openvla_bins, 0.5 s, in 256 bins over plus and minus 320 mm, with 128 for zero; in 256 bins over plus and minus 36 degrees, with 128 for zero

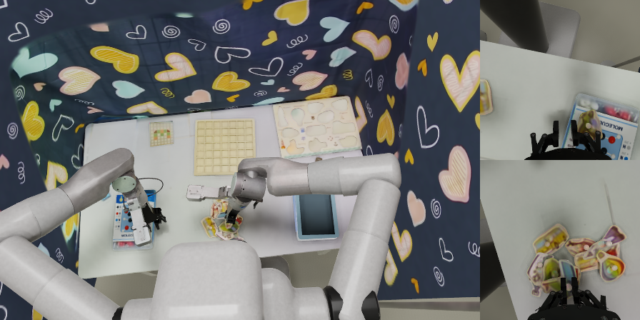R -37 173 1161, -24 41 88, 10 -89 45, 8. L -273 209 1145, 14 68 72, -94 32 -12, 19. Camera 1206, -2 -36 -93

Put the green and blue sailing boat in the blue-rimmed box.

173 114 131 135 81 34 0 173 117 122 114 97 63 67
